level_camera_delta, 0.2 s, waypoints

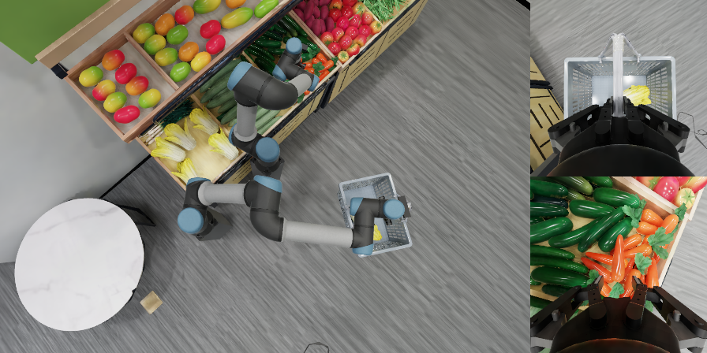R 164 1445 933, 10 97 23, 92 0 -40, 56. L 555 1331 108, 26 96 5, 20 0 -98, 17. Camera 1839, 0 98 20, 100 0 0

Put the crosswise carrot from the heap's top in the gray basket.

R506538513500500500499 L500500500500500500483
